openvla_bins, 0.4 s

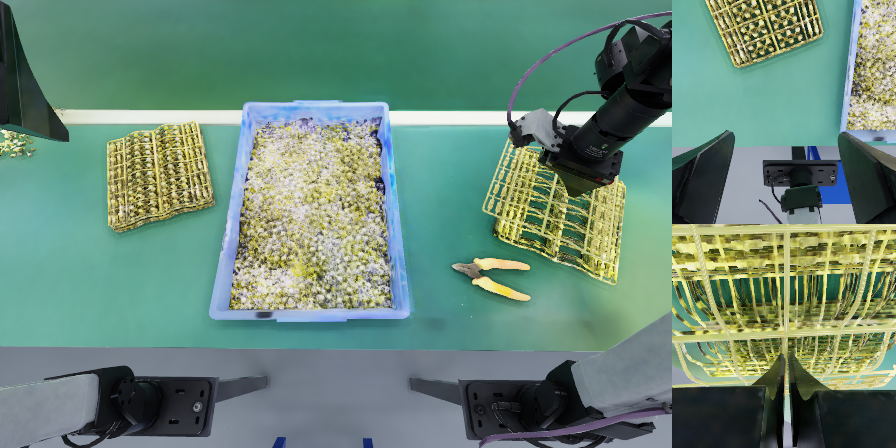R 415 -61 529, 3 43 90, 48 -80 36, 2. L -336 -101 314, 2 -7 100, 100 1 -2, 85. Camera 553, -1 -43 -90

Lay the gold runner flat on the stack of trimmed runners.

154 147 131 127 128 127 0 128 128 128 128 128 128 251
